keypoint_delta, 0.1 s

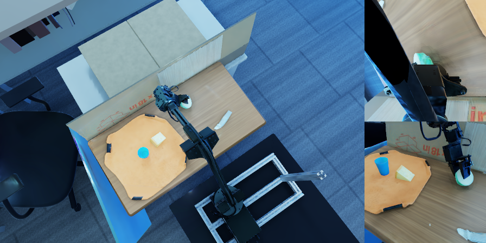R 1 927 338, 51 86 7, -85 52 -8, 32. Camera 960, 0 96 26, 100 0 0

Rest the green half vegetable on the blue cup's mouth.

R500500500489507499511494501
